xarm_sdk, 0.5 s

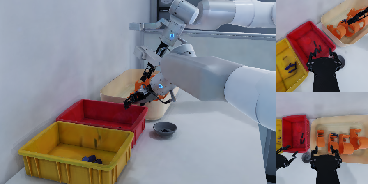R 636 -157 141, 45 12 -88, 4 -99 -12, 57. L 614 30 110, 64 -43 -63, -59 -80 -6, 51. Camera 339 814 453, 30 -89 -35, -95 -32 0
right.set_servo_cartesian([636.1, -157.2, 140.9, -172.5, -27.1, -1.1])
right.set_gripper_position(689)
left.set_servo_cartesian([613.5, 29.9, 109.6, -174.7, -50.5, -40.4])
left.set_gripper_position(612)

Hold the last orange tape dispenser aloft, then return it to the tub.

right.set_servo_cartesian([605.7, -189.1, 151.1, -174.0, -28.1, -4.3])
right.set_gripper_position(696)
left.set_servo_cartesian([576.5, 31.0, 138.3, -170.7, -49.6, -55.5])
left.set_gripper_position(632)
